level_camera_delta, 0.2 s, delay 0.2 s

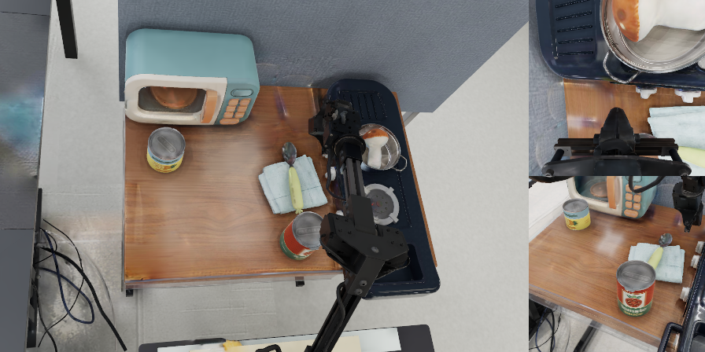R 315 819 489, 9 92 38, 10 38 -92, 0. Camera 892, 22 89 41, 97 -24 0

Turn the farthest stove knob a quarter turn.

R511520501499501502500
